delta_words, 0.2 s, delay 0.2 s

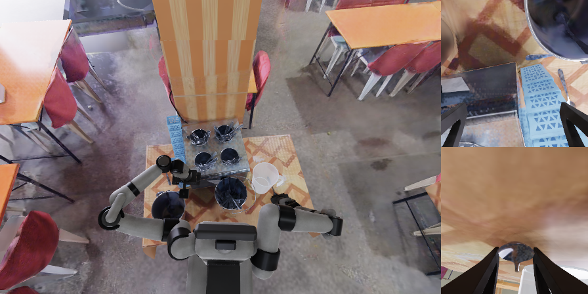R 365 1382 439, -1 84 54, -96 14 -23, 32. L -149 1130 434, -1 100 1, -100 -1 2, 89. Camera 1398, 1 87 50, 100 -2 0

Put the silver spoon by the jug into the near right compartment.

R left 1 up 2 tipaway 0 close 32 L open 1
